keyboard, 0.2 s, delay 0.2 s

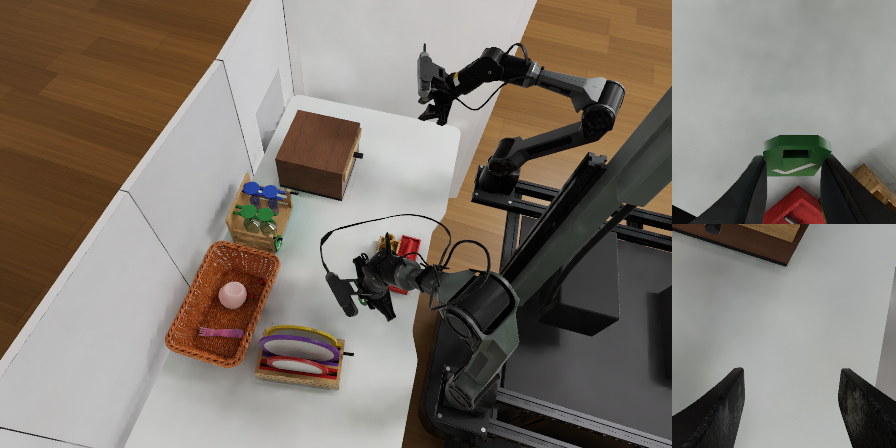R 234 865 886, -48 86 20, 5 -19 98, 48. L 84 1030 417, -3 99 14, -48 -13 87, 29. Camera 1107, 0 85 52, 100 0 0

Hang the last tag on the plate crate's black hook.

L> d4 f1 s19 k2 e4 j3 x29
